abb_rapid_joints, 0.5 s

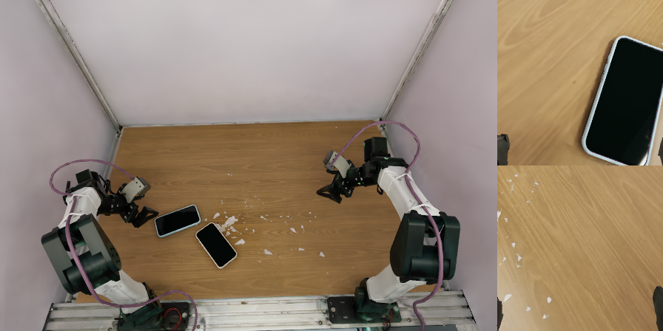R joints -5 92 68 -46 -40 -57, 357 -232 146, 32 62 -72, 86 -50 -5, 89. L joints 28 96 64 -53 40 73, 318 352 99, 36 -54 -76, -75 -65 11, 89. Camera -123 17 952, 57 0 -82, -3 -100 -2
T_ROB_R: MoveAbsJ [-5.2,92.4,68.0,-45.8,-40.4,-56.9], vmax, fine, tool0;
T_ROB_R: g_MoveTo 88.8;
T_ROB_L: MoveAbsJ [28.4,95.8,63.7,-53.1,40.0,73.3], vmax, fine, tool0;
T_ROB_L: g_MoveTo 88.8;

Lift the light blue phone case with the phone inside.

T_ROB_R: MoveAbsJ [1.1,97.3,74.1,-58.0,-41.3,-74.7], vmax, fine, tool0;
T_ROB_L: MoveAbsJ [32.2,97.8,57.3,-57.7,39.1,100.7], vmax, fine, tool0;
